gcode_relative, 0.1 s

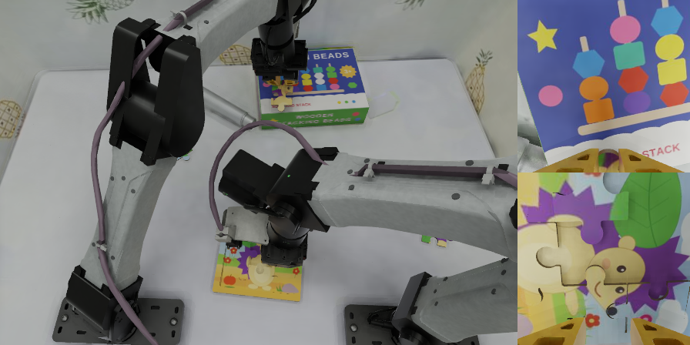R 123 -25 44, 6 7 -100, 100 -8 6, 23. L 450 -27 100, 20 -11 -97, -8 -99 10, 9. Camera -77 -8 635, 50 3 -87, 4 -100 -2

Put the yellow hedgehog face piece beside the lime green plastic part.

T1 G91 G1 X-0.7 Y2.7 Z-0.6 A0.0 B0.0 C0.0 S24.0
T2 G91 G1 X2.4 Y-0.2 Z-0.8 A-0.2 B-0.2 C0.0 S3.2
